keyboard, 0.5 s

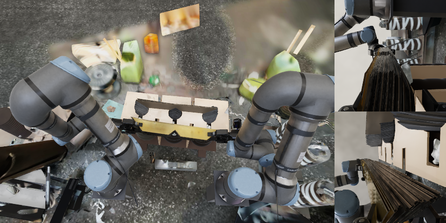R 219 1020 367, -97 24 9, 24 97 -4, 66. L -146 1009 414, 99 8 -8, -8 100 -2, 79. Camera 1061, -1 89 46, 100 1 0

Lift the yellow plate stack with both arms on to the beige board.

R> a2 f3 w4 x40 L> a3 f2 w4 x40
